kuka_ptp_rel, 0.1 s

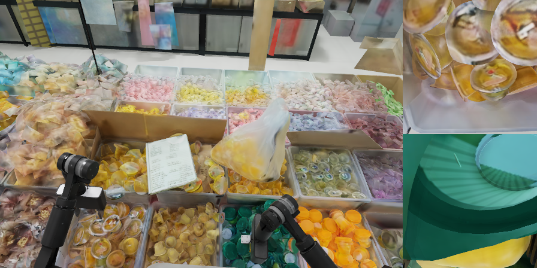R joints -65 80 51 -101 17 106 -43, 439 -177 21, 17 -1 -98, 98 -9 17, 53. L joints -111 -90 104 -109 -6 130 -15, 483 430 114, 0 1 -100, -3 -100 -1, 80. Camera -20 24 1006, 73 2 -68, 5 -100 3

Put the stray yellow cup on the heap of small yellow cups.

R: PTP_REL {A1 0.33, A2 -0.05, A3 0.13, A4 -1.19, A5 0.36, A6 1.35, A7 0.35}
R: GRIP(45.7)
